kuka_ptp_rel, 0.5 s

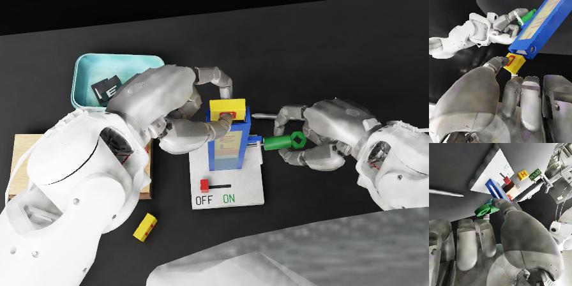R joints 85 -51 -31 98 -74 -32 -10, 415 -96 111, 5 61 -79, -100 8 0, 15, tips -42 -84 194, -42 -109 196, -24 -79 96, -4 -83 91, 16 -88 80. L joints 36 -36 54 113 -96 22 -22, 421 -4 289, -2 -73 -68, 100 -3 0, 13, tips -40 83 193, -41 105 194, -25 76 99, -5 79 94, 14 82 84. Camera 191 54 871, 31 -5 -95, -17 -99 0

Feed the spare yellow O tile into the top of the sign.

R: GRIP(9.6)
L: PTP_REL {A1 -0.53, A2 0.05, A3 -0.49, A4 -0.60, A5 -0.90, A6 -0.77, A7 0.91}
L: GRIP(8.2)
